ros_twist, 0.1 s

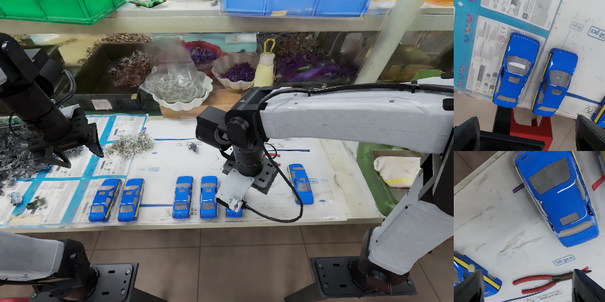R 198 -70 99, 16 -14 -98, 55 83 -2, 65. L 234 328 160, 1 -6 -100, 34 -94 6, 71. Camera -79 0 549, 64 -2 -77, -3 -100 0

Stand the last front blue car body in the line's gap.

right_twist: {linear: {x: 0.035, y: -0.140, z: -0.001}, angular: {x: -0.06, y: 0.00, z: -2.07}}
right_gripper: {position: 0.066}
left_twist: {linear: {x: -0.016, y: 0.250, z: -0.003}, angular: {x: 0.24, y: -0.71, z: -0.01}}
left_gripper: {position: 0.074}
